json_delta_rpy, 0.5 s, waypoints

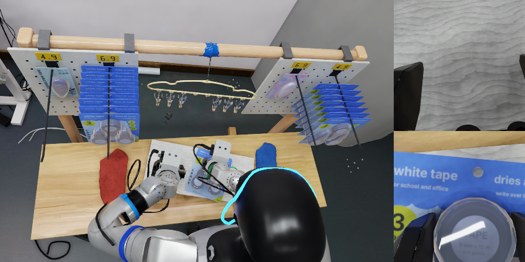R 290 -48 37, 52 -15 -84, -25 -97 2, 47. L 272 103 66, 63 -14 -77, -21 -98 0, 63. Camera -5 194 939, 41 -19 -89, -4 -98 19

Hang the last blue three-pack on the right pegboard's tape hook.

{"right": {"position": {"x": -2.0, "y": 0.1, "z": 20.0}, "rotation": {"roll": -1.7, "pitch": -4.9, "yaw": 0.0}, "grip": 0.35}, "left": {"position": {"x": 0.2, "y": -0.3, "z": -0.1}, "grip": 0.80}}
